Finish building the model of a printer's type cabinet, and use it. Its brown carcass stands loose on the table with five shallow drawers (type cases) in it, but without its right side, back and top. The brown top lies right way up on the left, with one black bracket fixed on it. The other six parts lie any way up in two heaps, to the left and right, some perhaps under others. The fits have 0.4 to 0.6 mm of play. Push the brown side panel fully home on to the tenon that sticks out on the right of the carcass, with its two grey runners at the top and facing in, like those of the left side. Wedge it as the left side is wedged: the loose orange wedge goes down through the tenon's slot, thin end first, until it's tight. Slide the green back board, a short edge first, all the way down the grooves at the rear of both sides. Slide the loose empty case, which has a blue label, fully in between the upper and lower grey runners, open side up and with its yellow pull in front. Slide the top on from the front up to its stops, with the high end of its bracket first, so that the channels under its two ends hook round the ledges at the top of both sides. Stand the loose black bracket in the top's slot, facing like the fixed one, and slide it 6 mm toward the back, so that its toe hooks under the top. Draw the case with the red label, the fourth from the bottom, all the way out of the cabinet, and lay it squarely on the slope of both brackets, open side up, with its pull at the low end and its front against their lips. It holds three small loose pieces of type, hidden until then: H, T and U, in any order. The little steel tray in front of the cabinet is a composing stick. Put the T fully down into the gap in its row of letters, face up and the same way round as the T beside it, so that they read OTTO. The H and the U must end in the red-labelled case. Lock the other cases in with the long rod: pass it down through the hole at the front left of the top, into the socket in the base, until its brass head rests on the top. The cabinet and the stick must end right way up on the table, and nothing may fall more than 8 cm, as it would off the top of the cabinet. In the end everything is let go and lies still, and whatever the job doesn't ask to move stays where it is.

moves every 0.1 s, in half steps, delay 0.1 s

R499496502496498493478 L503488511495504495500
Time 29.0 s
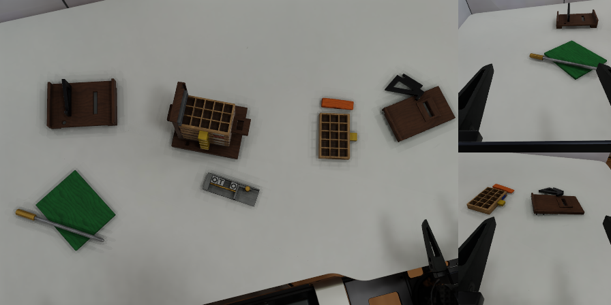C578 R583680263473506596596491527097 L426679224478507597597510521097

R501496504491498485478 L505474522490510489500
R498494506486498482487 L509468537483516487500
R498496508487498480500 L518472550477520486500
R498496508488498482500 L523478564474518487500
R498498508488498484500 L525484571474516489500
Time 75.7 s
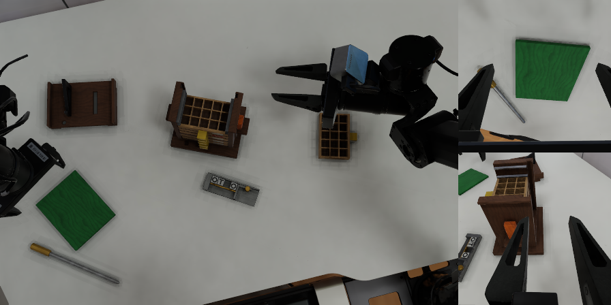C578 R516673310403518516517505598037 L424695273504600493567503575096

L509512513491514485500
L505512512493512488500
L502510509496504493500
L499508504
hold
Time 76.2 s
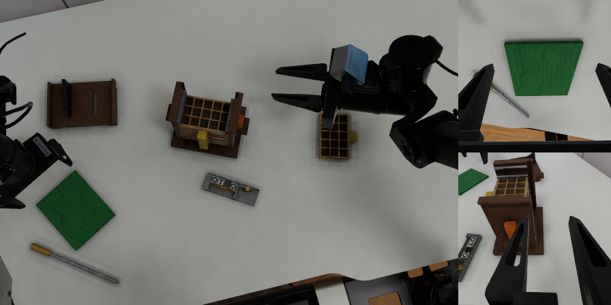C578 R516673310403518516517505598037 L425697275511599488573500568096

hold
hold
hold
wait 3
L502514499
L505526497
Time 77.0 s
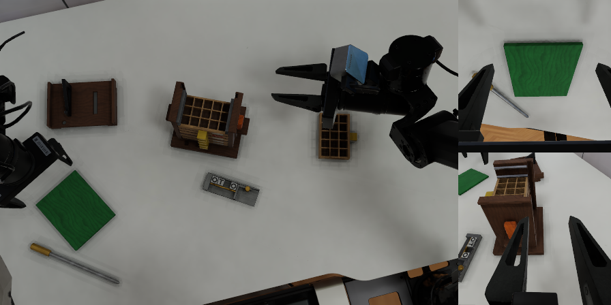C578 R516673310403518516517505598037 L425697275512599488573500568096

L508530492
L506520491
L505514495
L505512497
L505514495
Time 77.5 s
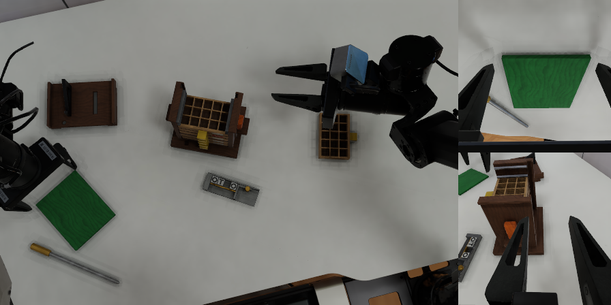C578 R516673310403518516517505598037 L425703275512598487572500569096

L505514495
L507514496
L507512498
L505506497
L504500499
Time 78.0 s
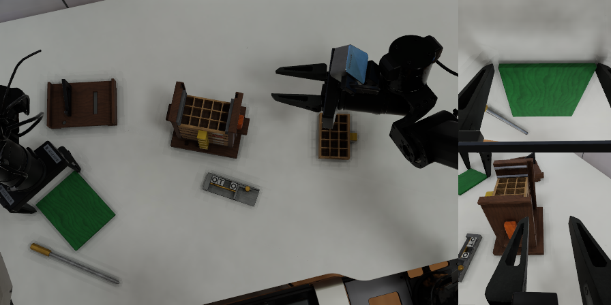C578 R516673310403518516517505598037 L426707274512598487572500569096

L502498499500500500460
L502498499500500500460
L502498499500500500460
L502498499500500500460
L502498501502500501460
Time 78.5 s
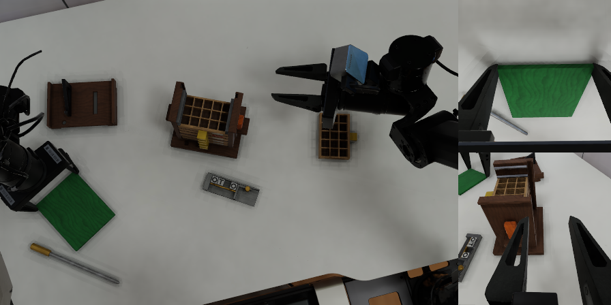C578 R516673310403518516517505598037 L426707274512598487572500569087

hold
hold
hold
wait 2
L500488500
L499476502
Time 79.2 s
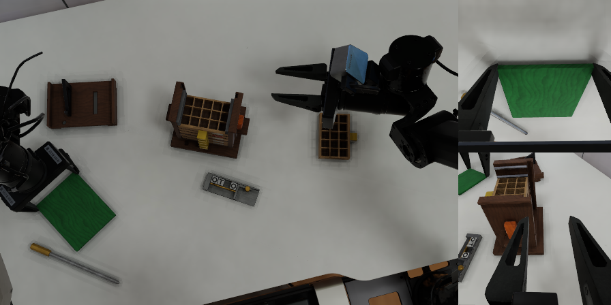C578 R516673310403518516517505598037 L426706274512598487572500569087

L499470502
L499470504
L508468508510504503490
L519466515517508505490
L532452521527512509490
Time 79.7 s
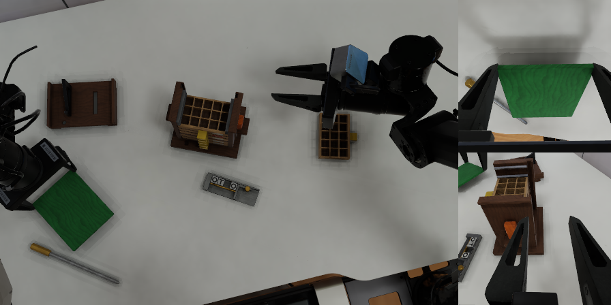C578 R516673310403518516517505598037 L427700275512599490573498568087

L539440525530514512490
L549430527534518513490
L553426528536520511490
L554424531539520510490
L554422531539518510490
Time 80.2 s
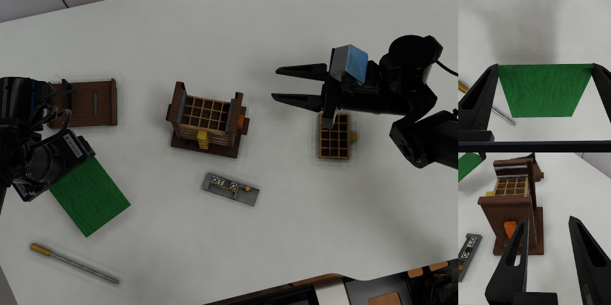C578 R516673310403518516517505598037 L438688280503599512582491556087

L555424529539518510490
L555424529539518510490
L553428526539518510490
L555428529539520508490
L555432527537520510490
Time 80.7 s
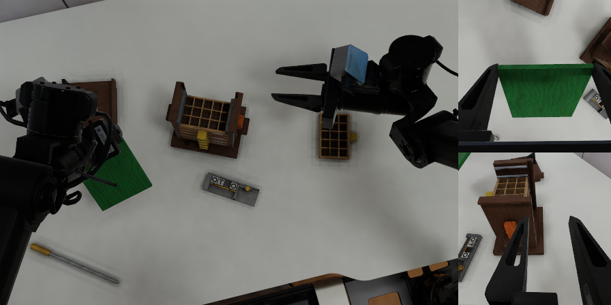C578 R516673310403518516517505598037 L450672288498591541590484540087

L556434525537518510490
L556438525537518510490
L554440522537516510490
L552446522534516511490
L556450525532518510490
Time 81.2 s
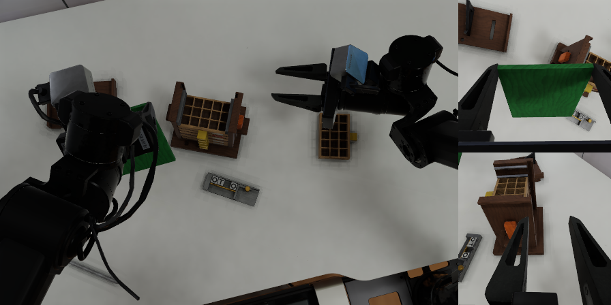C578 R516673310403518516517505598037 L463658295499574567596483520087

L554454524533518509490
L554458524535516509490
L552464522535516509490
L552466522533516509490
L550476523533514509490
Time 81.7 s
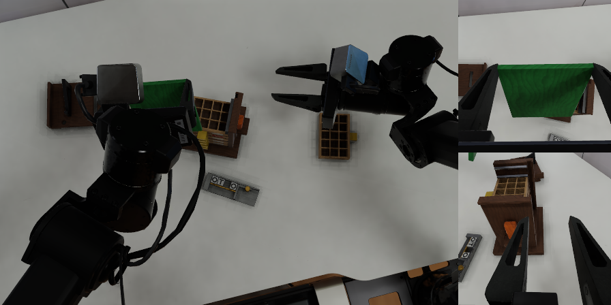C578 R516673310403518516517505598037 L476647301505552585599488501087

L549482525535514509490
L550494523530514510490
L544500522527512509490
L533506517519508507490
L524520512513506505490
